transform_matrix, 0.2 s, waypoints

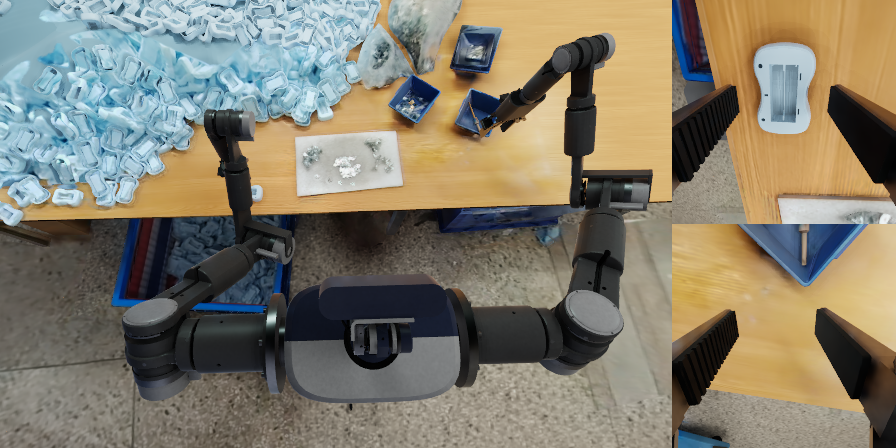R 572 -421 136, 11 2 -99, 24 -97 0, 58. L 450 320 38, -6 0 -100, 100 -3 -6, 66. Camera 2 58 1090, 30 -1 -95, -3 -100 0
right matrix: 0.965 0.239 0.108 0.572 0.238 -0.971 0.023 -0.421 0.111 0.003 -0.994 0.136; gripper: 0.058
left matrix: 0.028 0.998 -0.063 0.450 1.000 -0.029 -0.001 0.320 -0.003 -0.063 -0.998 0.038; gripper: 0.066

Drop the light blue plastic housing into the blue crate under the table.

right matrix: 0.965 0.240 0.108 0.572 0.239 -0.971 0.023 -0.421 0.111 0.003 -0.994 0.136; gripper: 0.060
left matrix: 0.030 0.998 -0.061 0.449 1.000 -0.030 0.004 0.321 0.002 -0.061 -0.998 0.025; gripper: 0.067
